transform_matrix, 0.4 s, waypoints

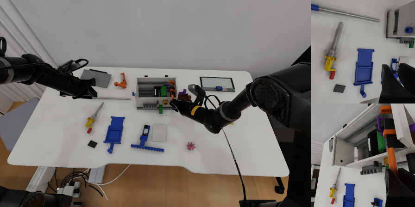R 390 -70 122, 64 56 -53, 3 -70 -71, 10. L 365 256 206, 27 -36 -89, 7 -92 39, 18. Camera 22 -2 684, 54 2 -84, 3 -100 0
right matrix: 0.769 0.027 0.639 0.390 -0.440 -0.703 0.559 -0.070 0.464 -0.711 -0.528 0.122; gripper: 0.010
left matrix: 0.960 0.067 0.270 0.365 0.165 -0.918 -0.360 0.256 0.224 0.390 -0.893 0.206; gripper: 0.018

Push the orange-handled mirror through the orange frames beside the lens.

right matrix: 0.769 0.025 0.638 0.408 -0.440 -0.704 0.557 -0.070 0.463 -0.709 -0.531 0.123; gripper: 0.006
left matrix: 0.961 0.068 0.270 0.365 0.165 -0.919 -0.359 0.255 0.223 0.390 -0.894 0.206; gripper: 0.017
